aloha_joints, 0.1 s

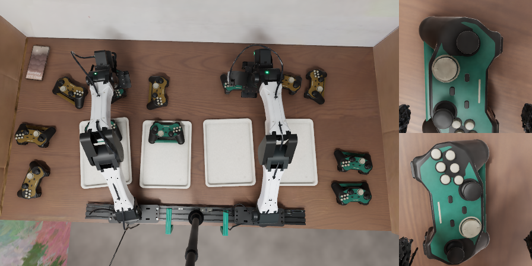R joints 4 140 128 -58 -11 -86, 551 -184 93, 30 21 -93, 95 0 31, 91. L joints 9 137 119 -53 -5 -3, 533 358 77, 30 16 -94, 23 -97 -9, 92. Camera 142 8 1147, 17 -1 -99, 2 -100 1
[0.153, 2.397, 2.076, -0.930, -0.087, -0.048, 1.00, 0.076, 2.446, 2.229, -1.018, -0.193, -1.509, 0.99]

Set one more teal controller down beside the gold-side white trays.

[0.163, 2.448, 2.078, -0.891, -0.083, -0.040, 1.00, 0.090, 2.526, 2.220, -0.972, -0.191, -1.494, 1.00]
